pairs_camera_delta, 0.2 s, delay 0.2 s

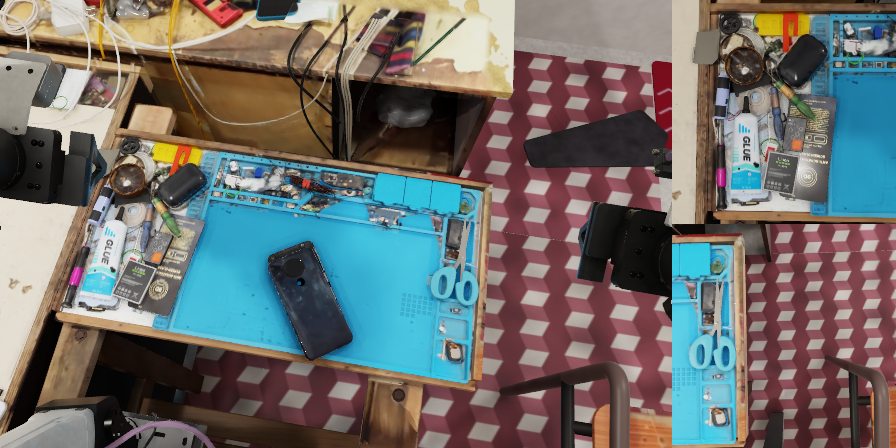R 290 20 506, 9 -11 99, 98 17 -7, 90. L -294 -65 548, 6 -9 99, 99 15 -4, 90. Camera 798, 0 -38 -93

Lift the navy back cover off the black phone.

L: position x=+21 y=+12 z=+16 rotation rx=-0.1 ry=-1.3 rz=-3.3
